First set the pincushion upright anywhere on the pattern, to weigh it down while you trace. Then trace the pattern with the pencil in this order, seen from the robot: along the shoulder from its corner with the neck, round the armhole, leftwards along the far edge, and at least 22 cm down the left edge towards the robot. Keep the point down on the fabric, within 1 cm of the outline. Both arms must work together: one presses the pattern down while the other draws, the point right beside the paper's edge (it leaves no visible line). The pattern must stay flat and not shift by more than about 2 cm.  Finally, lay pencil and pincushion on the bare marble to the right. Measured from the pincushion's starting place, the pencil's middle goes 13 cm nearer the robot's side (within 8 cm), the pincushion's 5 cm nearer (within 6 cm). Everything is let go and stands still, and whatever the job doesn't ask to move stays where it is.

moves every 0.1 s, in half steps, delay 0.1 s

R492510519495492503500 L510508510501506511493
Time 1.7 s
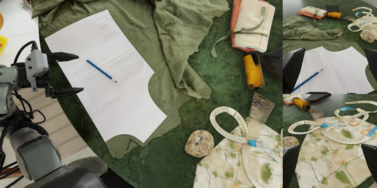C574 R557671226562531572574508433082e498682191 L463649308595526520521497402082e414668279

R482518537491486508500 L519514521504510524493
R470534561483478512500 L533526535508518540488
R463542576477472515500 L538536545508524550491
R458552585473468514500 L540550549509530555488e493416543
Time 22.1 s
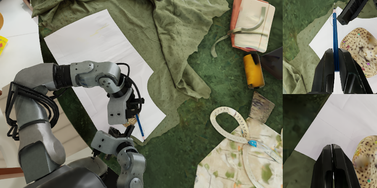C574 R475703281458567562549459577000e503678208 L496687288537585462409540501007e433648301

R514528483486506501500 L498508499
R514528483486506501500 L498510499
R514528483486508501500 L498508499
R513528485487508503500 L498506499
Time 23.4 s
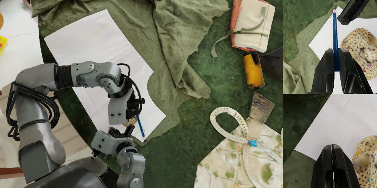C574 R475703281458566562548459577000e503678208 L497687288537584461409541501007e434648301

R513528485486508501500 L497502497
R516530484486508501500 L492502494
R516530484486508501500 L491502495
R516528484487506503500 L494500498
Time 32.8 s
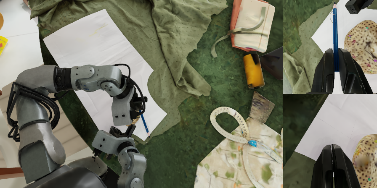C574 R476703281459566563549458576000e503678208 L500688292542587473410543498007e434649301

R510530482485506503500 L504502508501498498494
R508528481485504503500 L504500508
R508528481485506503500 L504500508501498498494
R508528481486506501500 L504500508
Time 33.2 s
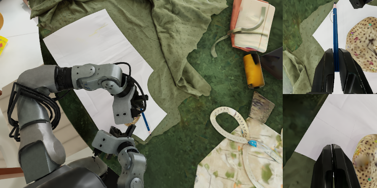C574 R476703281459566563550458576000e503678208 L500688293543586474410544496007e434650301

R510530482486506501500 L505502507501496498494
R510532482485506503500 L506500508
R511532480485506503500 L505500509503496497494
R508530481485504503500 L505500509
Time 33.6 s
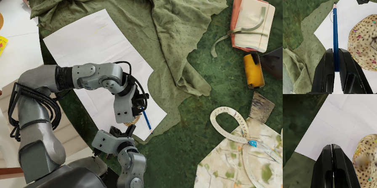C574 R476703281459566563550458576000e503678208 L501688294544586475411544495007e435650301

R508528481487504503500 L504500508
R508528481486504501500 L504500511503496497494
R510528482486504501500 L504502508
R510530482485506503500 L505500509
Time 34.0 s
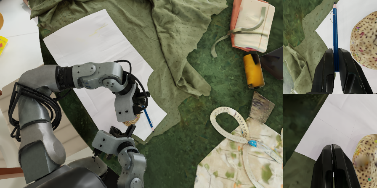C574 R476703281459566563549458576000e503678208 L502688295546586476411546494007e435650301

R510530482485506503500 L505500512503496497494
R508528481485506503500 L504500511
R508528481485504503500 L502500507
R508528481485504503500 L504500508
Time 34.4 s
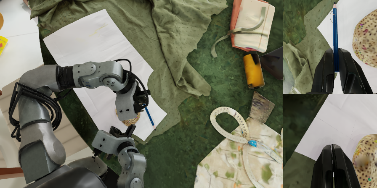C574 R476703281459566563550458576000e503678208 L503688296547585477412547493007e435651301

R508530481485504503500 L505500509501496498494
R510528482486506501500 L505500509
R510528482486506501500 L504502508501496498494
R510528482486504501500 L505500509
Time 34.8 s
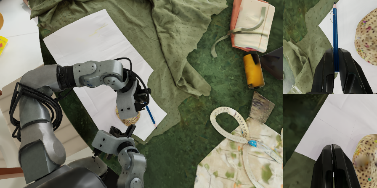C574 R476703281459566563549458576000e503678208 L503688297548585478412547492007e435651301

R510530482485506503500 L505500507
R508530481485504503500 L505498509503496497494
R508528481485504503500 L507498511504494495494
R508528481487504503500 L509498515504494495494
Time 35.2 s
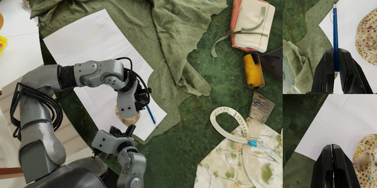C574 R476703281459567563549458576000e503678208 L504688298548585478412547492007e436651301

R510528482487504503500 L500500500500500500494
R510528482486506501500 L500500500
R510530482485506503500
R510530482485506503500
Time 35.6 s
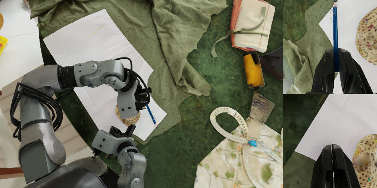C574 R476703281459566563549458576000e503678208 L504688298548585478412547492007e436651301

R508530481485506503500
R508528481486504504500
R508528481486506504500 L500496503
R508528481485506503500 L502492501
R510530482486506501500 L505490504504496498494
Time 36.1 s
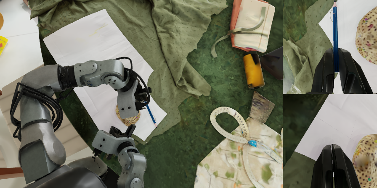C574 R476703281459566563549458576000e503678208 L504688298548585478412547492007e436651301

R510530482485506503500 L509488508508496496494
R510530482485504503500 L510490510507496495494
R508530481485504503500 L510494510507498495494
R508528481486504501500 L506498505
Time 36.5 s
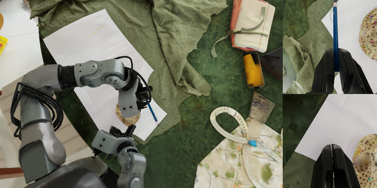C574 R476703281459566563549458576000e503678208 L505687300549585482413548491007e436651301

R510528482486506501500 L503500503
R510528482486504501500 L503502500
R508530481485504503500 L503504500
R508530481485504503500
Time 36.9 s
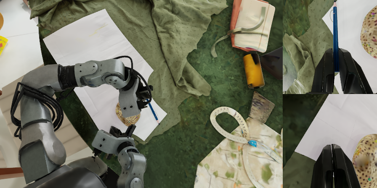C574 R476703281459567563550458576000e503678208 L505688300550585483413549491007e436651301

R508528481487504503500
R510528482487504503500
R510528482486506501500
R510530482485506503500
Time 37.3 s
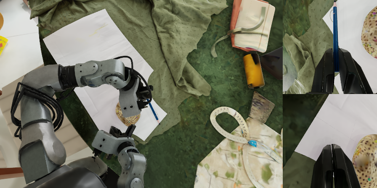C574 R476703281459566563549458576000e503678208 L505688300550585483413549491007e436651301

R510530482485506503500
R508530481485506503500
R510528482485506503500
R508528481485506503500 L502500501500498500494
R508530481485506503500 L502500504501494498494
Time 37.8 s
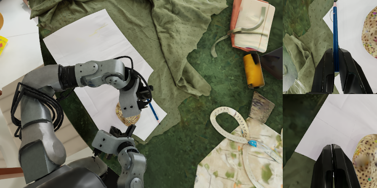C574 R476703281459566563550458576000e503678208 L505688300550585483413549491007e436652301

R508528481485504503500 L504498508501492496494
R510530482485504503500 L502498507503494497494
R508530481485504503500 L502498510
R510528482487504503500 L504496514
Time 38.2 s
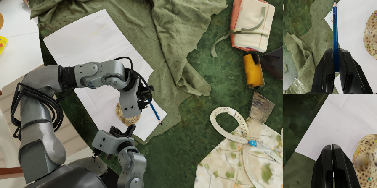C574 R476703281459567563549458576000e503678208 L506688300552584484415551489007e436652301

R510528482487506503500 L504498514503496500494
R510528482486506501500 L505500512
R510528482486506501500 L505500509500496500494
R510530482485506503500 L504500508
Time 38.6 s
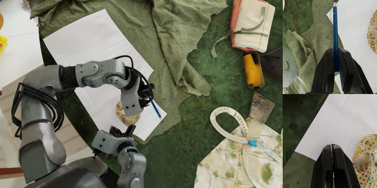C574 R476703281459566563549458576000e503678208 L507688302553584486415552488007e437652301

R510530482485506503500 L501500508
R510530482485506503500 L504498511501496498494
R508528481485506503500 L505498512
R508528481485506503500 L507498511501496498494
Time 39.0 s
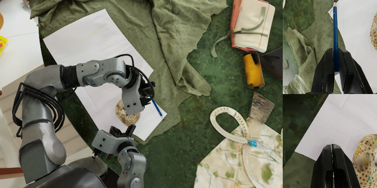C574 R476703281459566563549458576000e503678208 L508688303553583487416552487007e437652301

R508530481485504503500 L505498509
R510532482485504503500 L505500509501496498494
R510530482486504501500 L504498511
R510528482486504501500 L505498512501494498494
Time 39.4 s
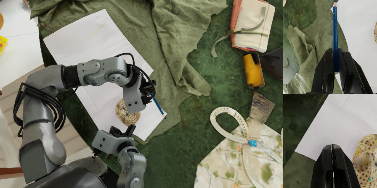C574 R476703281459567563549458576000e503678208 L509688304554583488416553485007e438653301

R510528482486506501500 L505498512501494498494
R508528481487506503500 L505500509
R510528482487506503500 L505498509503496497494
R510530482485506503500 L504498511
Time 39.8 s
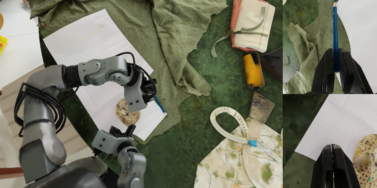C574 R476703281459566563550458576000e503678208 L509688305555583489417554484007e438653301

R511532480485506503500 L504498514501494498494
R510530482485506503500 L502500510
R510528482486504501500 L502500507
R510530482486504501500 L502498504
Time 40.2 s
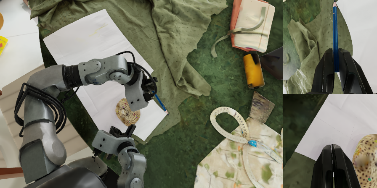C574 R476703281459566563550458576000e503678208 L510688307556582490418554483007e439653301

R508528481486504501500 L500498503
R508528481486504501500
R508528481486504501500
R510530482485506503500
R510530482485506503500
R510530482485506503500
R508530481486504501500
R508528481486504501500 L497498503
R508528481486504501500 L495498506
R510530482485504503500 L494498508502498501494
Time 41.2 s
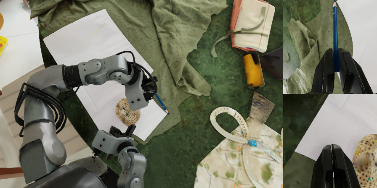C574 R476703281459566563550458576000e503678208 L510688307556582491418554482007e438653301

R510530482485506503500 L494498508
R510530482485506503500 L494500508
R510528482486506501500 L494500508499498502494
R508528481486504501500 L494500508
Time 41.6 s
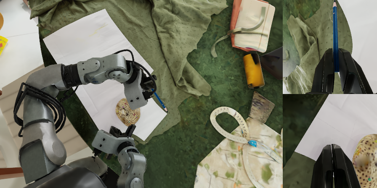C574 R476703281459566563550458576000e503678208 L509688309556583493418554482007e438653301

R508528481486504501500 L492500506
R508530481485504503500 L492498506499498502494
R510530482485506503500 L491500505
R510530482485506503500 L491500505497498503494
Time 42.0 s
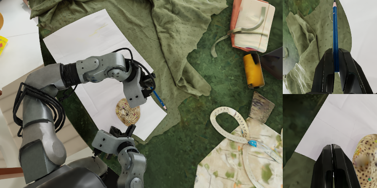C574 R476703281459566563550458576000e503678208 L508688310555583493418553481007e437652301

R510530482486504501500 L491498505
R510528482486504501500 L491498505499498502494
R508528481487504503500 L492498506
R508528481487504503500 L492498504499498502494
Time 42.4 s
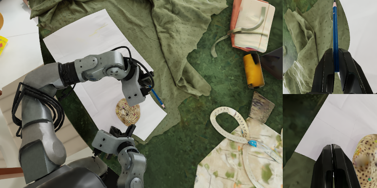C574 R476703281459566563549458576000e503678208 L506688311554584494417553480007e437651301

R510528482486506501500 L492500504
R510530482485506503500 L491500505
R511530480485506503500 L492498506499498502494
R510530482485506503500 L492498506
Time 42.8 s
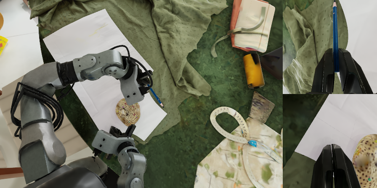C574 R476703281459566563549458576000e503678208 L505687312554584495417552480007e436651301

R510530482486506501500 L491500505497496503494
R510530482485506503500 L492498504
R508528481485504503500 L493498505
R508530481485506503500 L493498505
